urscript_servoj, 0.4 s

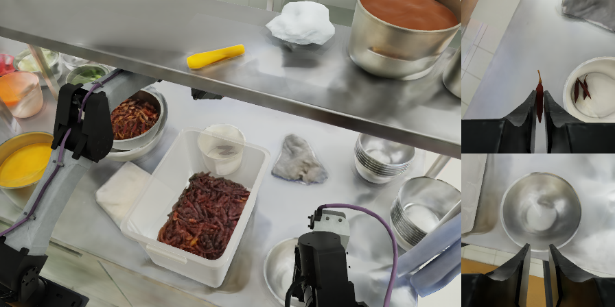R joints 32 49 25 -21 14 14, 222 -202 207, 71 16 -68, 21 -98 0, 21. L joints -5 156 144 -34 41 47, 641 157 192, 48 -69 -54, -87 -44 -21, 8. Camera -61 -153 872, 58 23 -78, 37 -93 0
servoj([0.5518, 0.8466, 0.4304, -0.3655, 0.2415, 0.2372]) # right
rq_move(192) # right
servoj([-0.0800, 2.7175, 2.5145, -0.5876, 0.7084, 0.8280]) # left
rq_move(231) # left

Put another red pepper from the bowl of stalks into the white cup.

rq_move(189) # right
servoj([-0.1818, 2.8967, 2.5887, -0.7981, 0.5832, 0.8936]) # left
rq_move(240) # left
